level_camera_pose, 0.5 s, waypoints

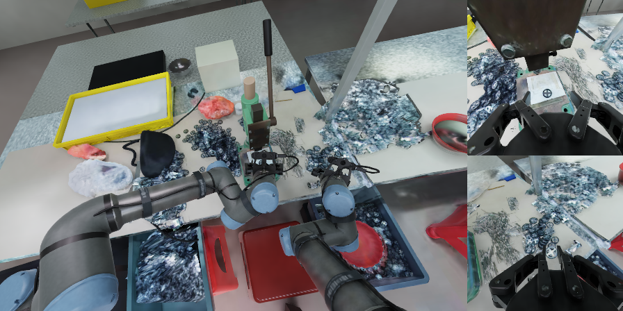R 309 756 314, 29 74 60, 90 0 -44, 27. L 43 721 358, 5 69 72, 100 -1 -7, 88. Camera 822, -10 87 48, 99 12 0
R577689328529574560590500456027 L511680339505569572600499493088

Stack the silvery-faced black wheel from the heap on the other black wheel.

R577689328529575560590500456000 L475676315509573568599500487088
